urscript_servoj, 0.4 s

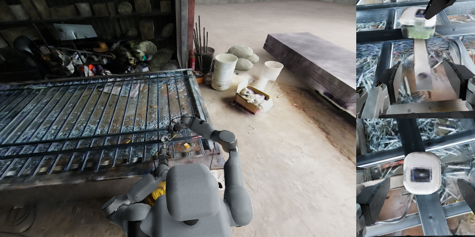R joints 31 76 -74 52 64 -31 -47, 655 102 134, 13 56 -82, 97 -22 0, 82. L joints 37 -51 23 -118 -66 21 -62, 563 125 94, 88 -2 -47, -2 -100 0, 51. Camera -120 38 1153, 70 -4 -71, -9 -100 -3
servoj([0.5326, 1.3292, -1.2981, 0.9090, 1.1136, -0.5365, -0.8226]) # right
rq_move(46) # right
servoj([0.6393, -0.8827, 0.4033, -2.0557, -1.1538, 0.3672, -1.0757]) # left
rq_move(126) # left

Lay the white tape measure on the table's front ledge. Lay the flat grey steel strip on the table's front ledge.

servoj([0.5143, 1.3676, -1.3349, 0.8708, 1.1416, -0.5007, -0.8103]) # right
rq_move(50) # right
servoj([0.6220, -0.9025, 0.4093, -2.0089, -1.1464, 0.3631, -1.0523]) # left
rq_move(138) # left
